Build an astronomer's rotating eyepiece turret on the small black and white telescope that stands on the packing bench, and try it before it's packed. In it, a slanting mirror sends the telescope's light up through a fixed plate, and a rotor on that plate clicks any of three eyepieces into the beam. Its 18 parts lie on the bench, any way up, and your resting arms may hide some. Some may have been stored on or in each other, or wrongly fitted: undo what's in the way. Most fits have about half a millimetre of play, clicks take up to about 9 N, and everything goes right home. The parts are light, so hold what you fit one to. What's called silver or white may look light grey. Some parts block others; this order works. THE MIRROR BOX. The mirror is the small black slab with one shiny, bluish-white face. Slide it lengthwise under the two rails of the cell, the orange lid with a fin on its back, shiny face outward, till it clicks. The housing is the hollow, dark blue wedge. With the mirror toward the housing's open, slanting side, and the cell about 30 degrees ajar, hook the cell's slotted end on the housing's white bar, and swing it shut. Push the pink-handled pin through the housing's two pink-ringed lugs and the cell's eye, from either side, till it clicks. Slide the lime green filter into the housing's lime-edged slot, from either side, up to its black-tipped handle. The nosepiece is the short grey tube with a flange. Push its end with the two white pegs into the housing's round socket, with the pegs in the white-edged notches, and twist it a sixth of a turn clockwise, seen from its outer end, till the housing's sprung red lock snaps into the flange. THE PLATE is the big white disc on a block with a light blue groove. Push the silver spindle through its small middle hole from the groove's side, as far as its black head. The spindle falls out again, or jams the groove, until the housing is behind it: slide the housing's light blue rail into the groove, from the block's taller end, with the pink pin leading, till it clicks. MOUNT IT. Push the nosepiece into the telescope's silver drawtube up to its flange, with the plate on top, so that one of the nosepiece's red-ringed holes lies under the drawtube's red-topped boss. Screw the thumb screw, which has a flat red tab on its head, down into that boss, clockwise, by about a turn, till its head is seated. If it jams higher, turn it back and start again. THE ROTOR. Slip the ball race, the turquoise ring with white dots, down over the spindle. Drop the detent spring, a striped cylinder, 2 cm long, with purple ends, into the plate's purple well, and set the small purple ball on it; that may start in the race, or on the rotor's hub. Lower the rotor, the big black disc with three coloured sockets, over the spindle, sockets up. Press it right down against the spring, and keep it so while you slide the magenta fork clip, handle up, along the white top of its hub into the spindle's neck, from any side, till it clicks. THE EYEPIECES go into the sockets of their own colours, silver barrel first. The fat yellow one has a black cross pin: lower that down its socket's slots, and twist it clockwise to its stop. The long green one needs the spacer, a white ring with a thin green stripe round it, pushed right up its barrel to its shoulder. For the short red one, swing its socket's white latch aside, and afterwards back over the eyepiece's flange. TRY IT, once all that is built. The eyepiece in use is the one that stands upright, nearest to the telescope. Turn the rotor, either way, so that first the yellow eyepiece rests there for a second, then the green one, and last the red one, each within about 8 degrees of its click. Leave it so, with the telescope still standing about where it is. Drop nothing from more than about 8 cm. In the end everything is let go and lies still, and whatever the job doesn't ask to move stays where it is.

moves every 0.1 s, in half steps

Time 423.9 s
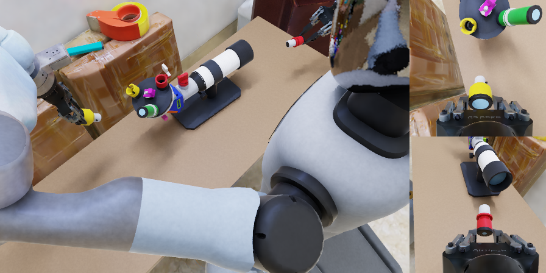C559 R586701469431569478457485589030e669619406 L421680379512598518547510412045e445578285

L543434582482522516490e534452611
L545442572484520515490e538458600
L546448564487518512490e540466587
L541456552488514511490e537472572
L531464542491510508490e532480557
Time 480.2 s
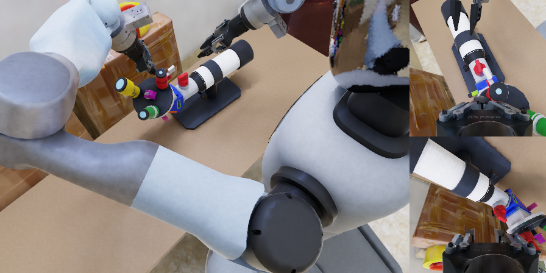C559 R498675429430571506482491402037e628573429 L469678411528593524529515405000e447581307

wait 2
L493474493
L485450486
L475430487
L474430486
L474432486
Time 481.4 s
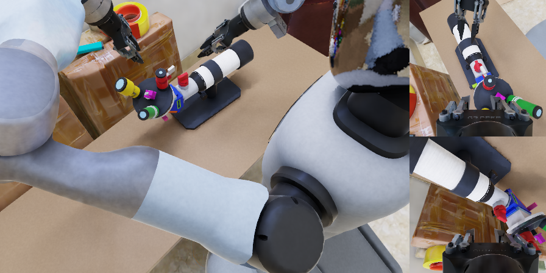C559 R498675429430571506482491402037e628573429 L462653405528593523528515405040e449571298

L497498500501500501521
L497500500501500501511
hold
L496498498
L496498498
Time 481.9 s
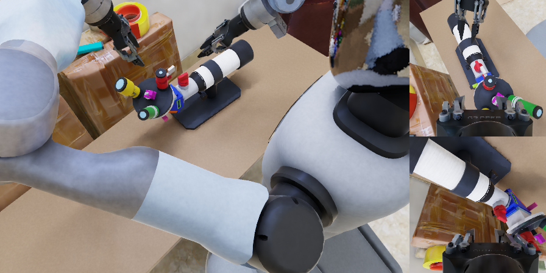C559 R498675429430571506482491402037e628573429 L462653405528593524528516405060e449571297

hold
hold
hold
hold
hold
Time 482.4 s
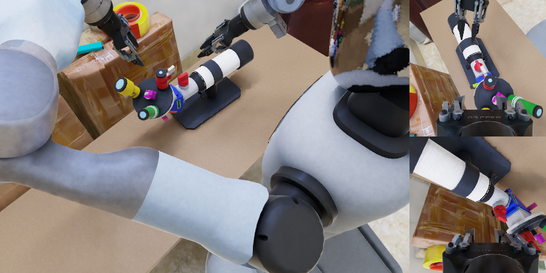C559 R498675429430571506482491402037e628573429 L462653405528593524528516405060e449571297

hold
hold
hold
hold
hold
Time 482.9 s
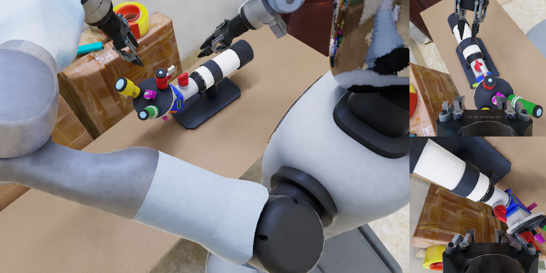C559 R498675429430571506482491402037e628573429 L461653405528593524528516405060e449571297

hold
hold
hold
hold
hold
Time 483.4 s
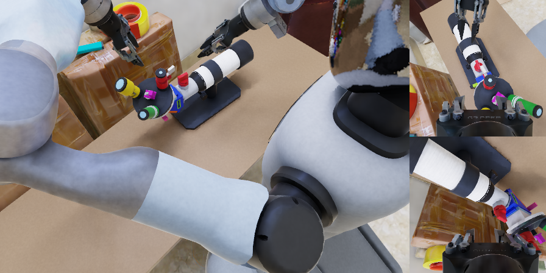C559 R498675429430571506482491402037e628573429 L461653405528593524528516405060e449571297

done
